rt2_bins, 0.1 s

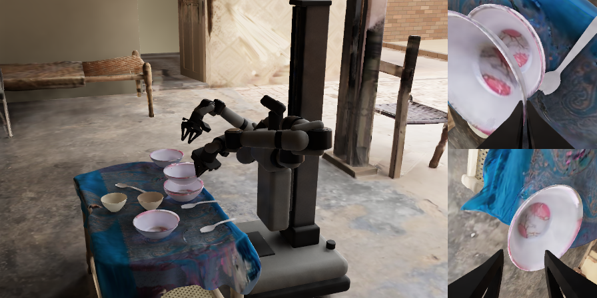R 322 -352 114, 49 17 -85, 80 30 52, 39. L 379 99 131, 27 -41 -87, -47 73 -49, 3. Base. Camera 786 1735 846, -28 -90 -34, -96 30 0

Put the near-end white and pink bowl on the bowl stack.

0 127 124 128 128 128 125 142 128 123 128 128 128 126 255 128 128 128
